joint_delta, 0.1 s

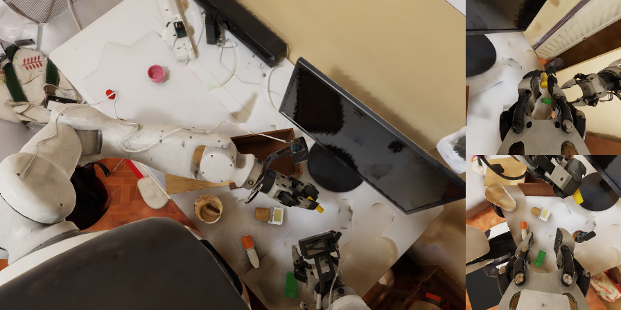R joints -39 -25 22 -119 -23 -16 37, 345 -84 170, 20 72 -67, 92 -37 -11, 43. L joints 62 -54 -38 -99 4 -3 -15, 427 -15 177, 49 -83 -25, -45 -49 74, 13. Camera 200 -2 1041, 17 22 -96, 79 -61 0

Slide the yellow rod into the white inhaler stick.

R477490516479480517536501 L500500500500500500500487
